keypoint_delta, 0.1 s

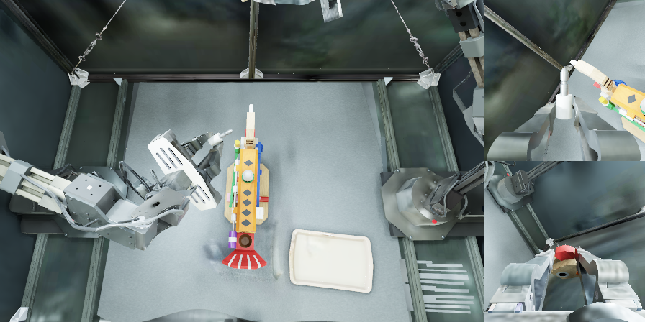R 22 306 371, -91 42 2, -37 -81 45, 24. L -57 498 208, 33 51 80, 52 61 -60, 15. Camera 828, 0 95 32, 100 0 0

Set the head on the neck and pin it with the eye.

R509497499489475499508519484 L503529520484473523504485502
